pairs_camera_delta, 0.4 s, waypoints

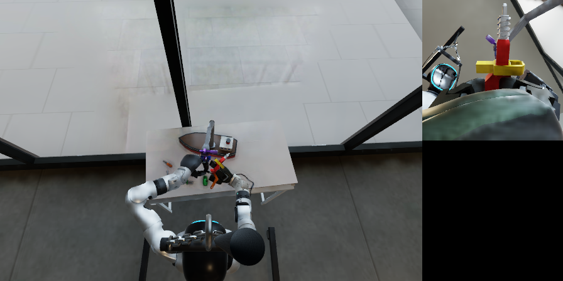R 21 129 946, -25 -33 -91, -65 -64 41, 16, tips -28 74 130, -23 91 128, -57 44 58. L -27 137 962, 66 49 57, 44 -87 23, 9, tips 20 71 119, 20 82 123, 50 34 46. Camera 1100, 1 -42 -91

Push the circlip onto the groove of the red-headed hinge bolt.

R: position x=-1 y=+1 z=+1 rotation rx=-0.3 ry=+0.4 rz=-0.3 grip=-16 thumb thumb_x=+0 thumb_y=+0 thumb_z=+0 index index_x=+0 index_y=+0 index_z=+0 | L: position x=-24 y=+2 z=+6 rotation rx=-8.0 ry=-1.7 rz=-0.4 grip=-9 thumb thumb_x=+0 thumb_y=-1 thumb_z=+0 index index_x=+0 index_y=+1 index_z=+0
